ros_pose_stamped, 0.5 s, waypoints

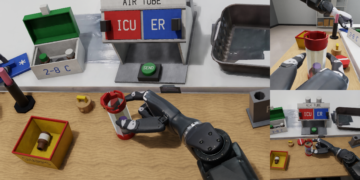R 440 68 53, -21 97 -10, 98 21 -2, 41, tips 8 88 167, 8 148 177, -5 102 119, -25 104 120, -43 106 119. L 595 431 18, 41 -34 -85, 81 57 17, 11, tips -17 92 164, -17 132 174, -2 100 118, 18 103 120, 36 106 119. Camera 18 -210 693, 58 31 -76, 22 -95 -22
right_pose: {position: {x: 0.4399, y: 0.0684, z: 0.0532}, orientation: {x: -0.470, y: -0.573, z: -0.418, w: 0.526}}
right_gripper: {position: 0.0415}
right_thumb: {thumb_x: 0.0082, thumb_y: 0.0881, thumb_z: 0.1669}
right_index: {index_x: 0.0075, index_y: 0.1481, index_z: 0.1769}
right_middle: {middle_x: -0.0055, middle_y: 0.1017, middle_z: 0.1188}
right_ring: {ring_x: -0.0248, ring_y: 0.1043, ring_z: 0.1202}
right_little: {little_x: -0.0435, little_y: 0.1064, little_z: 0.1190}
left_pose: {position: {x: 0.5947, y: 0.4306, z: 0.0176}, orientation: {x: 0.462, y: 0.843, z: -0.050, w: 0.272}}
left_gripper: {position: 0.0107}
left_thumb: {thumb_x: -0.0169, thumb_y: 0.0919, thumb_z: 0.1638}
left_index: {index_x: -0.0175, index_y: 0.1321, index_z: 0.1737}
left_middle: {middle_x: -0.0016, middle_y: 0.0997, middle_z: 0.1180}
left_ring: {ring_x: 0.0175, ring_y: 0.1033, ring_z: 0.1202}
left_little: {little_x: 0.0361, little_y: 0.1059, little_z: 0.1194}

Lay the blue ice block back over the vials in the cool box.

right_pose: {position: {x: 0.4399, y: 0.0684, z: 0.0531}, orientation: {x: -0.470, y: -0.573, z: -0.418, w: 0.525}}
right_gripper: {position: 0.0000}
right_thumb: {thumb_x: 0.0082, thumb_y: 0.0877, thumb_z: 0.1669}
right_index: {index_x: 0.0075, index_y: 0.1477, index_z: 0.1769}
left_pose: {position: {x: 0.5950, y: 0.4311, z: 0.0175}, orientation: {x: 0.461, y: 0.843, z: -0.049, w: 0.272}}
left_gripper: {position: 0.0000}
left_middle: {middle_x: -0.0016, middle_y: 0.0998, middle_z: 0.1180}
